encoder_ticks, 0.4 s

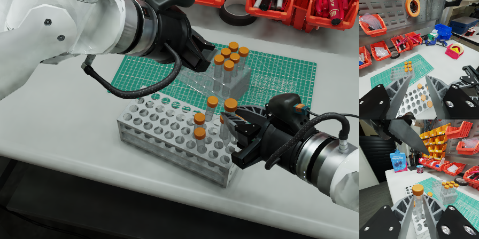R joints 27 -22 -29 -130 98 9 -5, 446 10 201, 56 76 -32, 79 -61 -5, 15. L joints -13 -32 -15 -109 -124 59 28, 512 69 280, 59 -49 -64, -64 -77 0, 31. Camera 13 0 765, 58 13 -80, 21 -98 0
2351,1802,1717,574,3161,2150,1987,15,1896,1687,1874,806,638,2716,2363,31

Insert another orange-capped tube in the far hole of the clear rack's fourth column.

2310,1652,1808,781,3205,2176,2048,0,1789,1615,1975,878,571,2724,2387,32
